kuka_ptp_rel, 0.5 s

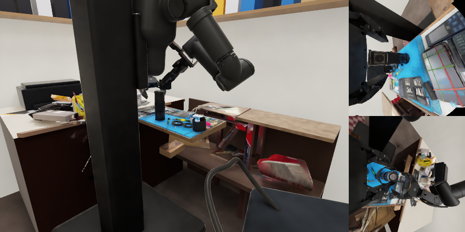R joints -22 -31 57 -150 13 68 71, 177 90 229, -24 67 -71, 94 34 0, 67. L joints -21 86 -64 -125 -161 6 45, 179 171 122, -21 -69 -69, 96 -28 -1, 108. Camera -578 -729 388, 68 67 -30, 70 -71 0

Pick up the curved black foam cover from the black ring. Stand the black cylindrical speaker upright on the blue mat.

R: PTP_REL {A1 -2.26, A2 4.18, A3 4.21, A4 1.80, A5 1.33, A6 3.00, A7 -1.61}
R: GRIP(60.3)
L: PTP_REL {A1 -0.83, A2 3.93, A3 0.91, A4 1.69, A5 2.74, A6 4.64, A7 2.21}
L: GRIP(107.7)
